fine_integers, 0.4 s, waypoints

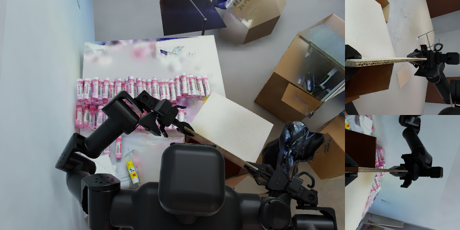R 163 -223 383, 52 85 -13, 86 -50 14, 4. L 278 -19 381, -42 -83 -37, -86 49 -13, 4. Camera -37 40 1378, 36 1 -93, 3 -100 0
16319,-22268,38290,-16831,-11065,-15952,411,27809,-1949,38138,9471,-18122,8033,399

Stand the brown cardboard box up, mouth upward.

15939,-22926,41323,-16448,-11343,-15666,0,26513,-2337,41294,9730,-17998,8312,0
